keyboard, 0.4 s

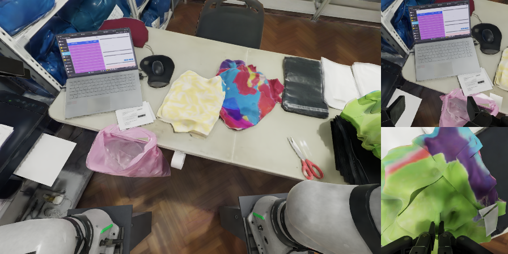R 805 463 254, 1 100 1, 77 0 -64, 9. L -395 303 256, -5 87 49, 100 2 7, 89. Camera 717, 3 91 41, 100 -3 0

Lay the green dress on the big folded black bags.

R> d53 f2 s22 e2 x9
